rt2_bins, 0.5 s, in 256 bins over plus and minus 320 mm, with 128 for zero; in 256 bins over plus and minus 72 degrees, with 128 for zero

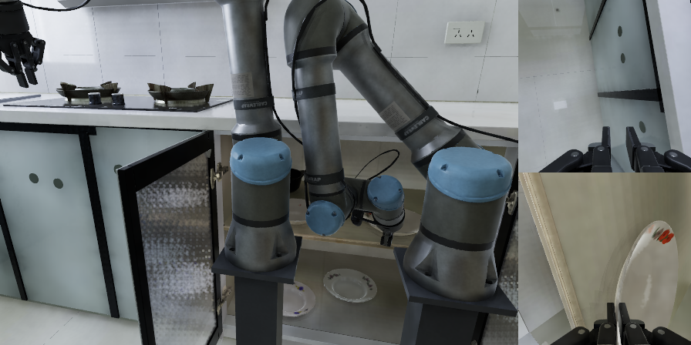R 352 -142 392, 72 -20 -67, 65 -17 74, 7. L 77 774 834, 30 18 -94, 95 -15 27, 20. Camera -577 49 863, 93 21 -31, 23 -97 0

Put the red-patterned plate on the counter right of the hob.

0 123 138 144 133 135 135 254 128 128 128 128 128 128 200
